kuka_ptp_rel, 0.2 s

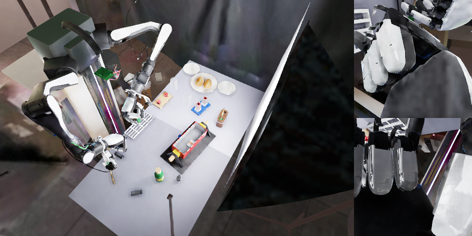R joints -76 -39 54 -53 66 -69, 261 -256 50, -18 1 -98, -8 -100 0, 48, tips 32 106 74, 34 32 79, 22 74 4, 40 70 -7, 51 71 -24. L joints 41 -67 32 7 -12 124, 245 -36 71, 0 0 -100, -11 -99 0, 40, tips 34 -101 84, 36 -35 86, 20 -70 21, 33 -71 6, 48 -69 -7. Camera 799 -554 1161, -28 49 -83, 87 50 0

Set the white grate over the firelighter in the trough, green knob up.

R: GRIP(54.6)
L: PTP_REL {A1 1.00, A2 -0.83, A3 0.95, A4 0.74, A5 -0.86, A6 -0.16}
L: GRIP(43.5)
